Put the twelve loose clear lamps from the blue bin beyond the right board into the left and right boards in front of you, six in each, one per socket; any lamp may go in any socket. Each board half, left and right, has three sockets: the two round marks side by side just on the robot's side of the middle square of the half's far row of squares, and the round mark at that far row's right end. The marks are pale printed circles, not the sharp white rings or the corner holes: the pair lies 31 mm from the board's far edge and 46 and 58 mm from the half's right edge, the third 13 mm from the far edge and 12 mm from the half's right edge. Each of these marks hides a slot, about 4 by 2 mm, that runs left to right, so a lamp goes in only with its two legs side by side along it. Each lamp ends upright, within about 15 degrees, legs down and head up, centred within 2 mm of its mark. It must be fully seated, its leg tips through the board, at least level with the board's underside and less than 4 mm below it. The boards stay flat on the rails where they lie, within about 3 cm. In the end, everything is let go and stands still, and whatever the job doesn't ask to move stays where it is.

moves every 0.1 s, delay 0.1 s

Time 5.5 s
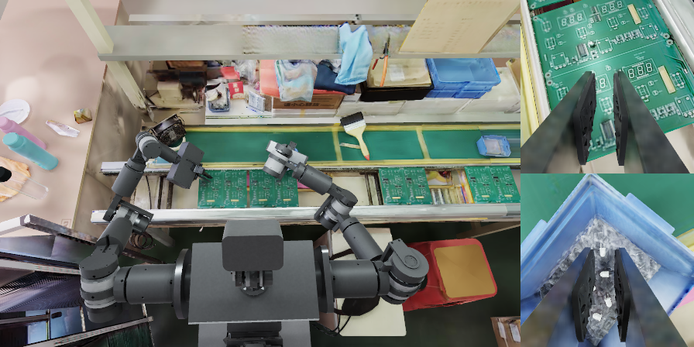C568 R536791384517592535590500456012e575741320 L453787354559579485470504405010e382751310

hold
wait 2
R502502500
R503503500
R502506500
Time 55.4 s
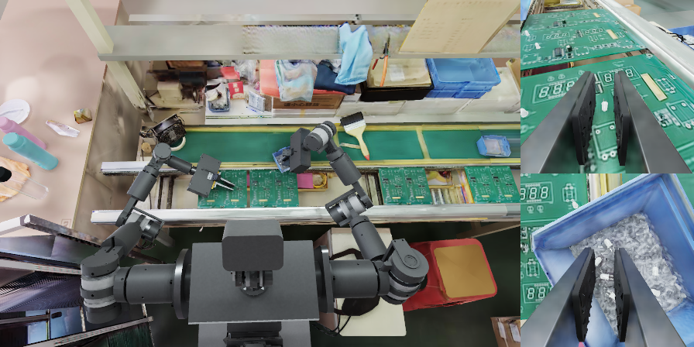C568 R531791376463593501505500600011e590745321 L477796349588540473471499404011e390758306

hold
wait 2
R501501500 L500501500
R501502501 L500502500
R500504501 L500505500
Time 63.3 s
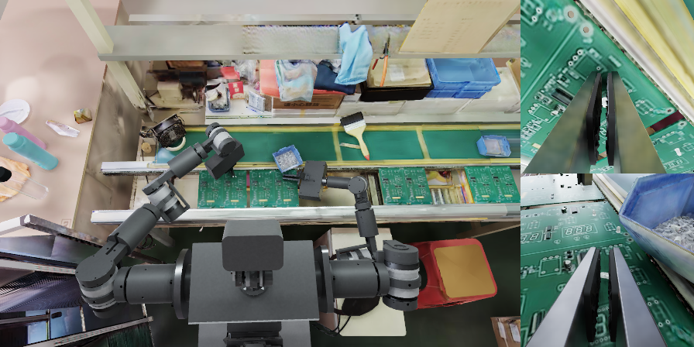C568 R530797362412541523525500597005e603777278 L474799365512598488570500572002e420729324

L500501500
hold
L500502500
L500503500
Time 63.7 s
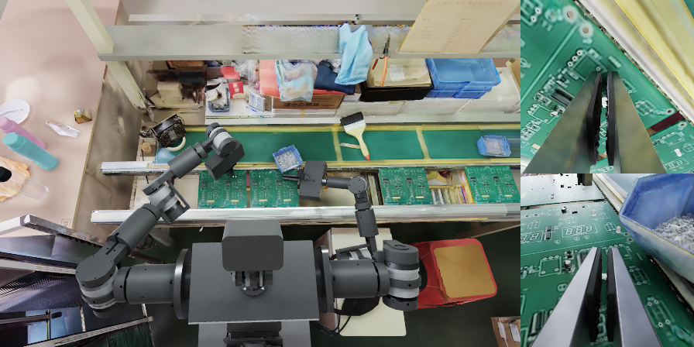C568 R530797362412541523525500597003e603777278 L474799365512598488569500572002e420729324

L500502500
hold
hold
hold
L500500500500500500514
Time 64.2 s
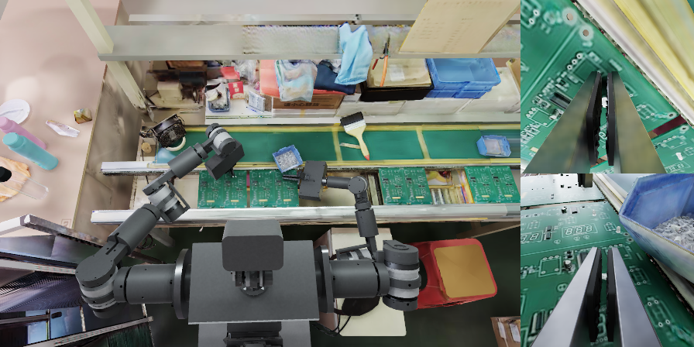C568 R530797362412541523525500597003e603777278 L474800365512598488569500572003e420729324

L500500500500500500508
hold
hold
hold
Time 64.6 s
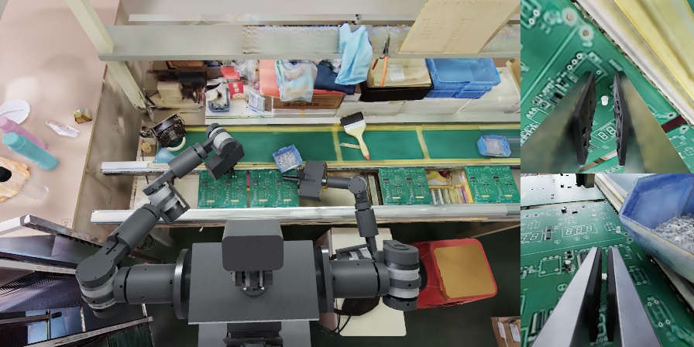C568 R530797362412541523525500597003e603777278 L474800365512598488569500572011e420729324

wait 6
R500501500
R501502500
hold
hold
hold
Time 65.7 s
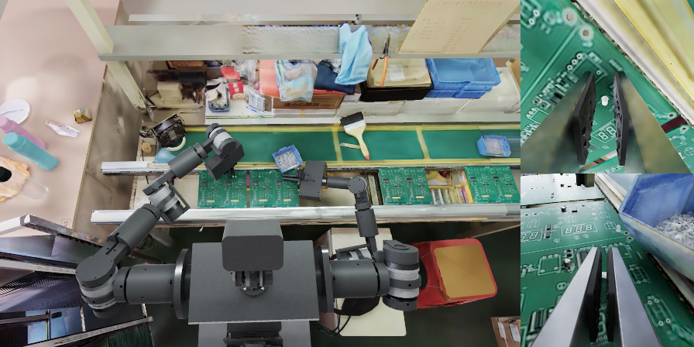C568 R530798362412541523525500597003e603777278 L474800365512598488569500572011e420729324

hold
R500500500500500500514
R500500500500500500509
hold
hold
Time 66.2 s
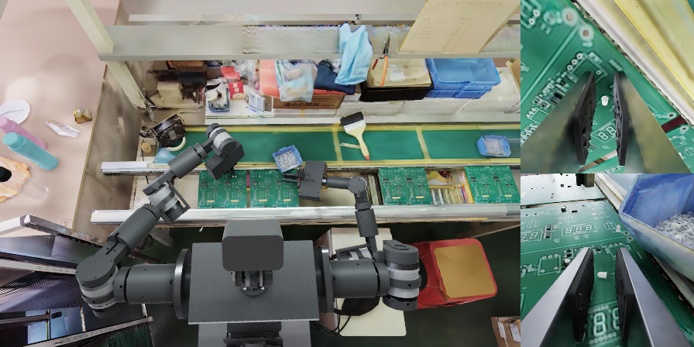C568 R530798362412541523525500597012e603777278 L474800365512598488569500572011e420729324

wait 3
R500498500 L500499500
R500497499 L501497500
R500492499503499499500 L501494501
R500486499505499497500 L501492501
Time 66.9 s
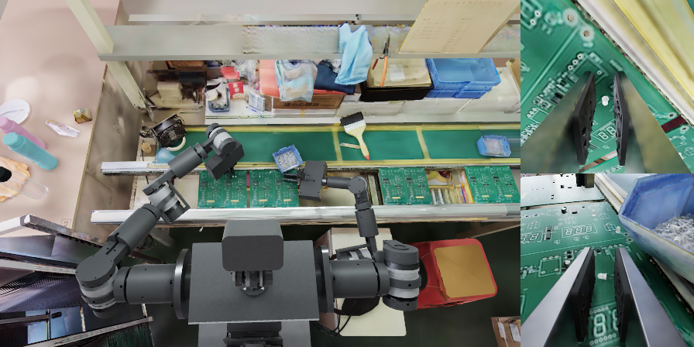C568 R530796362411540523525499597012e604777277 L474799365512599488569500572011e420729324

R500490499518494489500 L499490500501508497500
R500496499531488481500 L498489499501517495500
R500500499536484476500 L493490497503531490500e477503504
R501501499539482473500 L491491495506543485500
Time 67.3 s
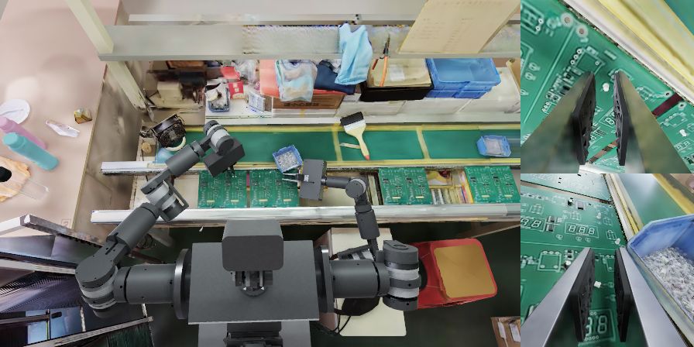C568 R530793361418550528504457590012e606777277 L474794365517598487586491549011e416729325

R501501499539480471500 L487493495508547483500
R501501499537478470500 L488493494509548482500
R501501500535477469500 L488492494511547482500
R501501500534476469500e505495510 L488492494513546481500
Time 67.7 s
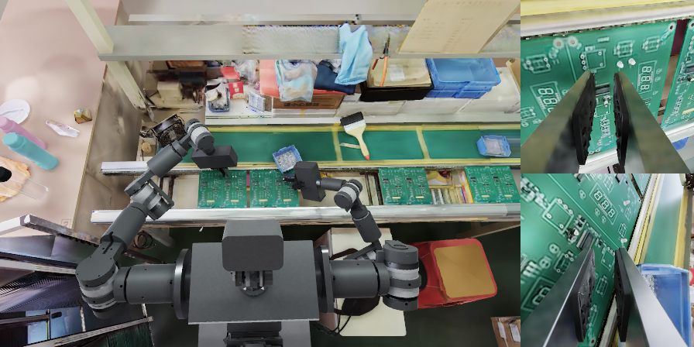C568 R530794360432564536453425546012e611775280 L469791362531594483591466476011e402733324

R501500499532474468500e503494513 L487492495516545481500
R500500499530473467500 L487492495517545481500
R501500500528472466500 L488492494519544480500
R502500500527471465500 L488492494520543479500
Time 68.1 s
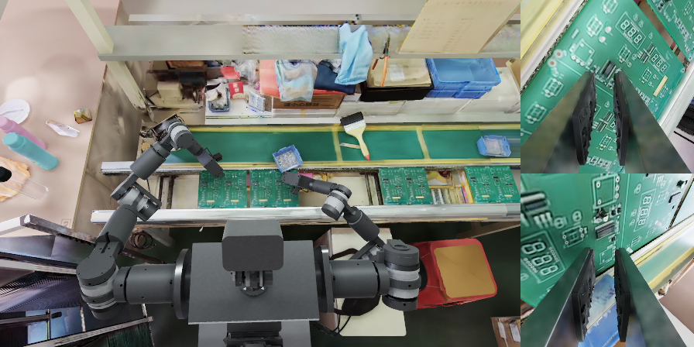C568 R530794360449574544415449485012e613771287 L464787360545587481540461417011e391736322

R502500501525470464500 L488493494521542480500
R501500500523469464500e493488525 L488493495523540480500
R501499500520469463500e488488525 L491497496518530484500e489512491
R500499499518469463500 L494501497513520488500e495511493
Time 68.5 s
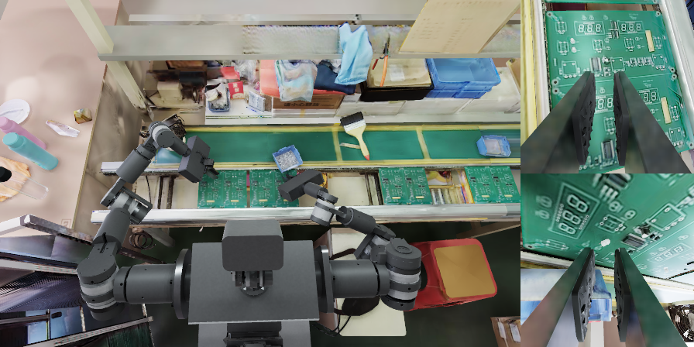C568 R531795360467579552423510437012e612764299 L459785358556580478478489403011e384740318

R500498501517468462500 L498503498507511493500
R501499500515468461500 L500504499502504498500
R500498500512468460500e476482525 L500502500
R500498501510469459500e472483521
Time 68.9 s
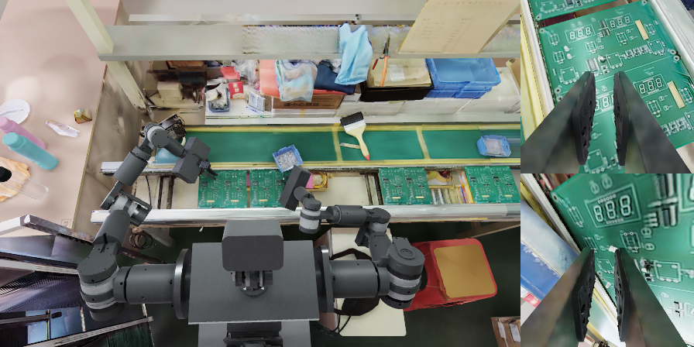C568 R531794360486579559482557420012e605755311 L459786357559578478468497405011e383742317

R499498499507469459500
R500498500506469459500
R500498500504470458500
R500498500502470457500e467489507
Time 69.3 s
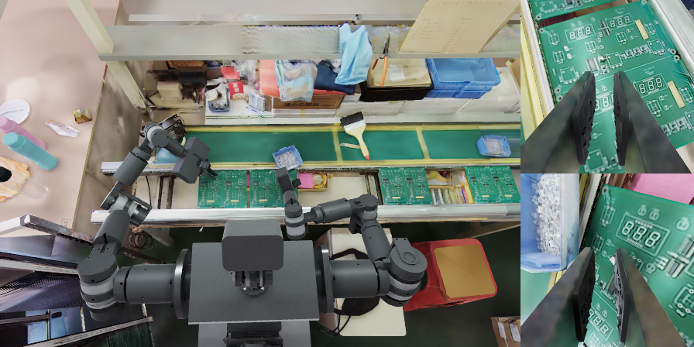C568 R531794359506576565554553434012e593746319 L459786357559578478468497405011e383742317

R500499501499471458500e468494501
R499502501497474459500
R499501503498485475500
R499501503499495491500e494507494
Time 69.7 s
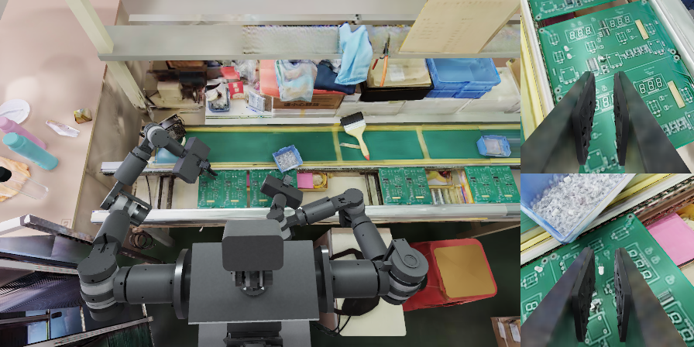C568 R531794360521569569591512461012e582743320 L459786357559578478468497405011e383742317

R500502503500497496500e499514491
R500503502500498496500
R500501503500498496500
R500501503499497496500
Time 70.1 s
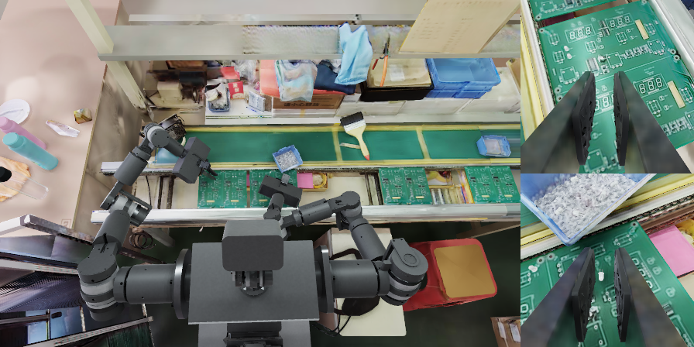C568 R531795361523568570593506464012e580745319 L459786357559578478468497405011e383742317

R500501505499497495500e499508495
R500501506499497495500e498510493
R500504502
R500505500
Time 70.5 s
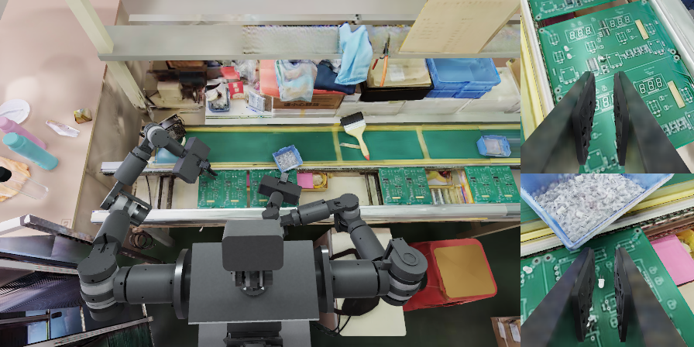C568 R531795363524567570595499468012e579746318 L459786357559578478468497405011e383742317

R500503500
hold
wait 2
R500499500501500500500
R500499500502500499500
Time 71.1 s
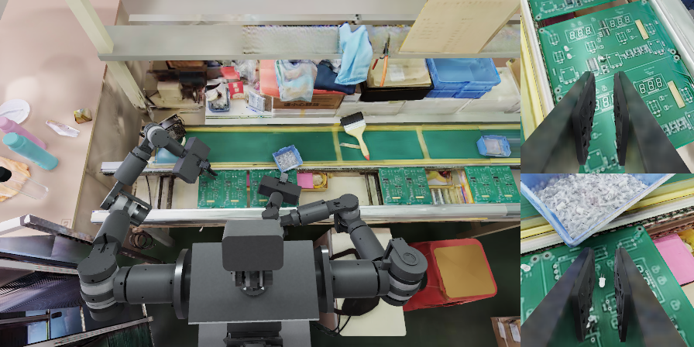C568 R531796363524567570595499469012e579747317 L459786357559578478468497405011e383742317

R499499499509501497500
R498498498515501495500e485513487
R497498497517501493500e482515483
R496498497518501493500
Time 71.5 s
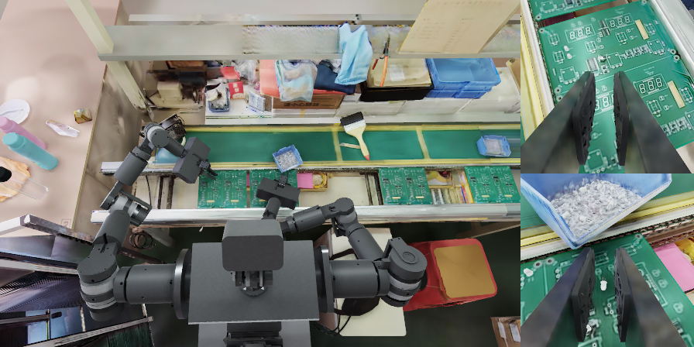C568 R531795363529551581594499467012e575750314 L459786357559578478468497405011e383742317

R497500498511500496500
R498503499504500499500
R500503500
hold
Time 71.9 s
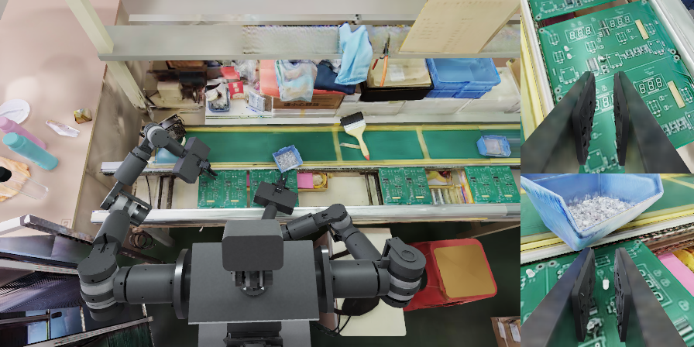C568 R530796362531541586594500466012e571752310 L459786357559578478468497405011e383742317

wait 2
R501501500
R502502500
R501505500
R500507500
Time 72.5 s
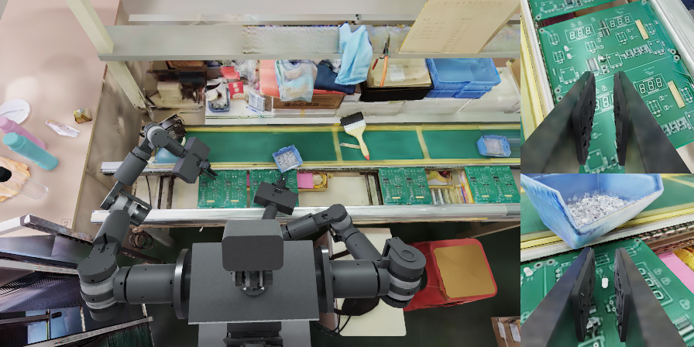C568 R530797362531541586594500467012e571753310 L459786357559578478468497405011e383742317

R500505500
hold
hold
hold
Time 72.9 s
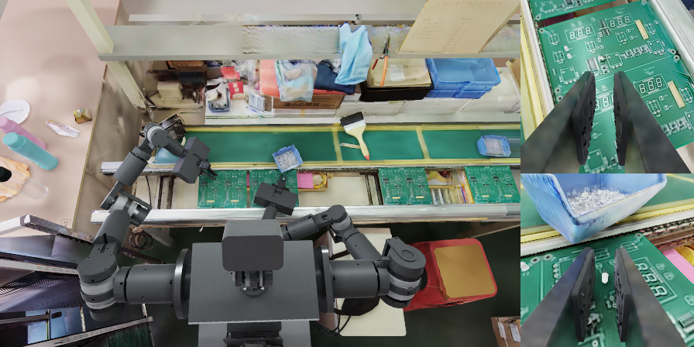C568 R530798362531541586594500467012e571753309 L459786357559578478468497405011e383742317

R500500500500500500495
R501500500500500500495
R500500500500500500495
R500500500500500500495
hold
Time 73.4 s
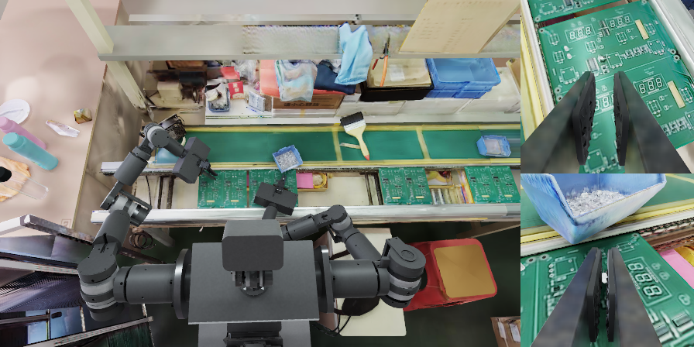C568 R531798363531541586594500466003e571753309 L459786357559578478468497405011e383742317

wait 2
R500499499500500500508
R500498498
R499494493500503507500
R498491489500506514500
R495490494502513526500
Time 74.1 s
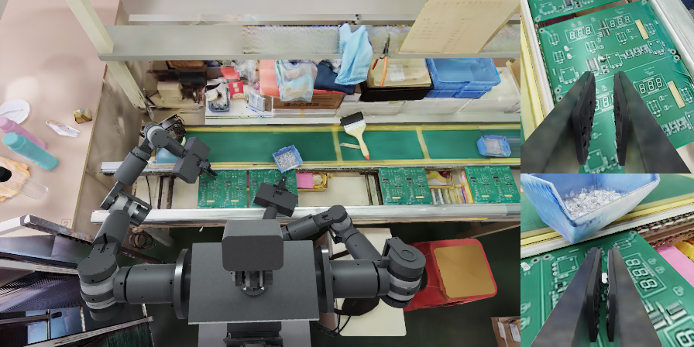C568 R530796360530544584592510462003e572754309 L459786357559578478468497405011e383742317

R492491499503519537500
R490492502504523540500
R490492504504526540500
R490493505503528540500
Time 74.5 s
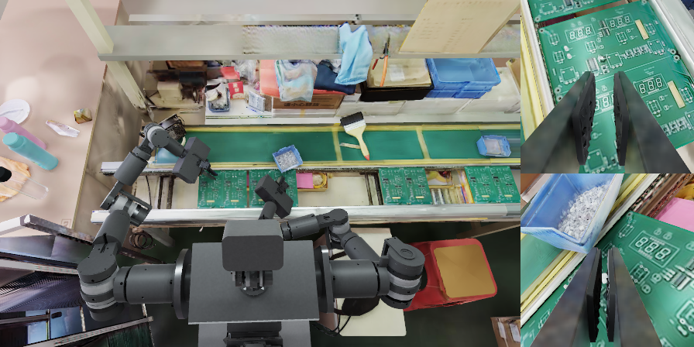C568 R526792360527558577554557438003e571756306 L459786357559578478468497405011e383742317

R489493505503529540500
R488494504502531538500
R488494504500531536500
R486498503493528532500
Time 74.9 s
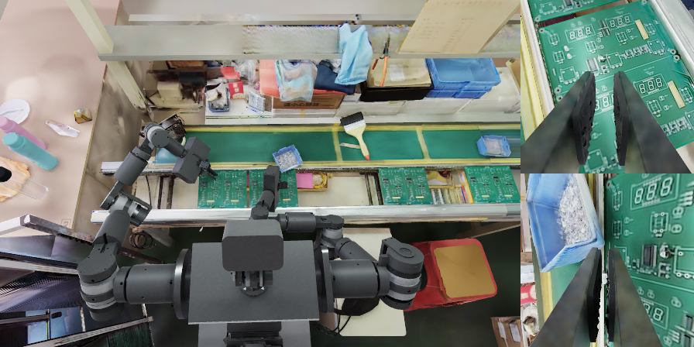C568 R522790362523571566484570430003e567756304 L459786357559578478468497405011e383742317

R485503502487525530500e498474526
R483506502481519524500
R484509502476512520500
R483510501475509518500
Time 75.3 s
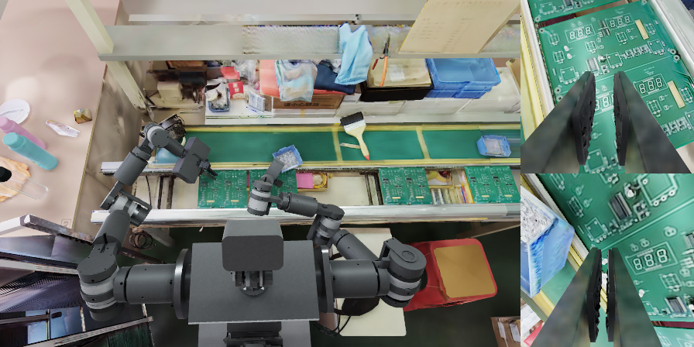C568 R515793362509592537442535427003e566747311 L459786357559578478468497405011e383742317

R483511501475507516500
R487509502481507512500
R490506503487507508500
R495505502493504504500
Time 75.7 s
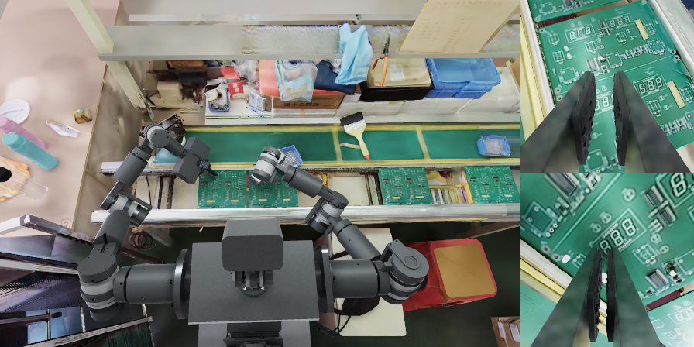C568 R510798363495600508430502428003e567739318 L459786357559578478468497405011e383742317

R499504502
R500503500
hold
hold
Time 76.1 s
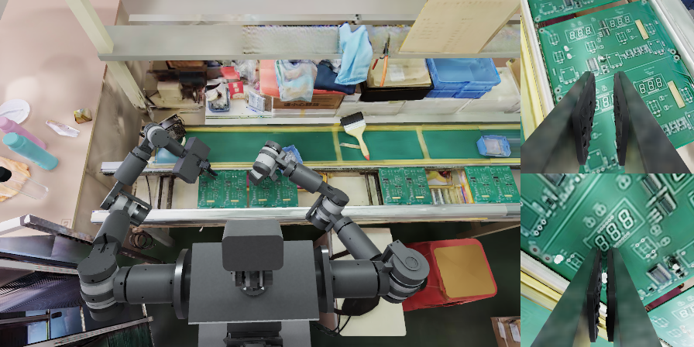C568 R509798363494600507429500429003e566736319 L459786357559578478468497405011e383742317

hold
R499500500
R497501500
R498501500
R499501500
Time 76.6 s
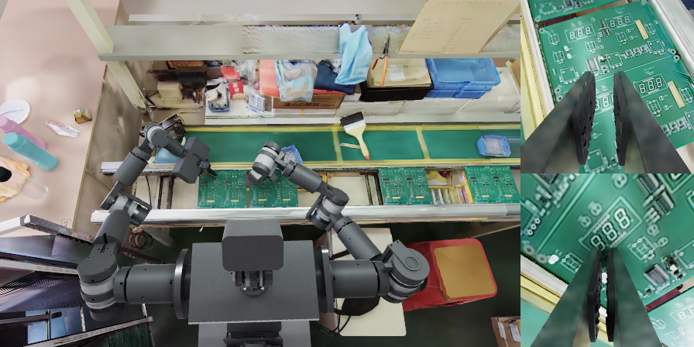C568 R508799363494600506430500429003e566736319 L459786357559578478468497405011e383742317

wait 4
R501500501
R501501501
R501502501
R500502500
hold
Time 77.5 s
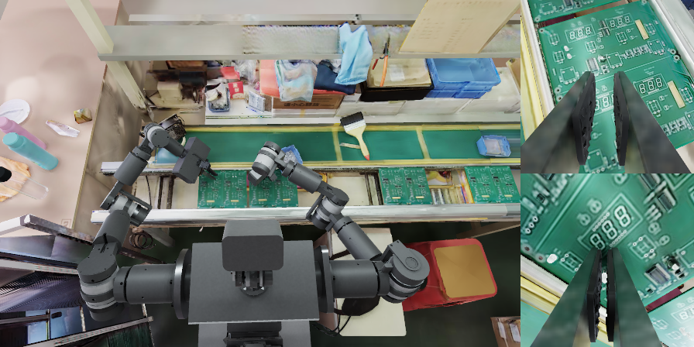C568 R508799363494600507429500429003e566736319 L459786357559578478468497405011e383742317

hold
hold
hold
R500501500
R500502500
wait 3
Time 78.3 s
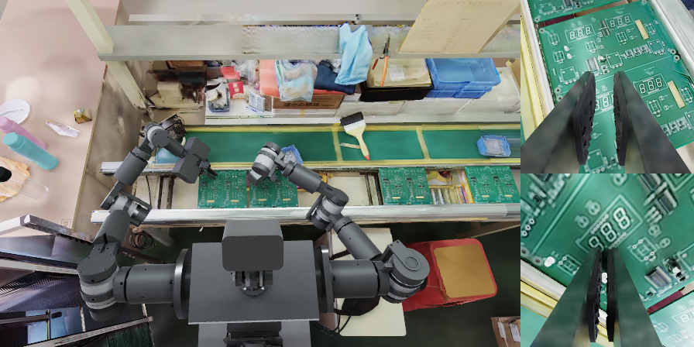C568 R508800363493600506429500429003e566736319 L459786357559578478468497405011e383742317

hold
R500500500500500500514
R500500500500500500507
hold
hold
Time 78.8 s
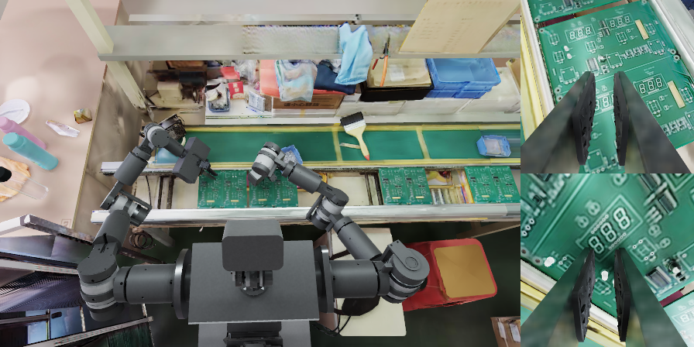C568 R508800363493600506429500429010e566736319 L459786357559578478468497405011e383742317

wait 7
R500499500
R500497500
R499494500
R499493499
R500489500501494500500
